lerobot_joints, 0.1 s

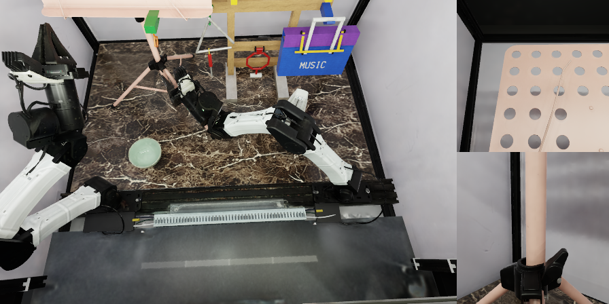R joints 66 141 100 58 24 -7, 360 170 231, 76 60 26, 63 -78 -1, 44. L joints -30 42 42 47 -22 21, 231 339 520, 74 0 67, -1 -100 1, 0. Camera -189 -3 878, 38 -1 -92, -4 -100 -1
{"right_j1.pos": 66.3, "right_j2.pos": 141.1, "right_j3.pos": 100.3, "right_j4.pos": 57.9, "right_j5.pos": 24.0, "right_j6.pos": -7.2, "right_grip.pos": 46, "left_j1.pos": -30.3, "left_j2.pos": 42.2, "left_j3.pos": 41.9, "left_j4.pos": 46.8, "left_j5.pos": -22.0, "left_j6.pos": 20.8, "left_grip.pos": 0}

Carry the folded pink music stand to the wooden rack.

{"right_j1.pos": 65.4, "right_j2.pos": 143.8, "right_j3.pos": 105.4, "right_j4.pos": 52.4, "right_j5.pos": 22.3, "right_j6.pos": -6.7, "right_grip.pos": 47, "left_j1.pos": -30.7, "left_j2.pos": 42.3, "left_j3.pos": 42.0, "left_j4.pos": 46.9, "left_j5.pos": -22.3, "left_j6.pos": 21.4, "left_grip.pos": 0}
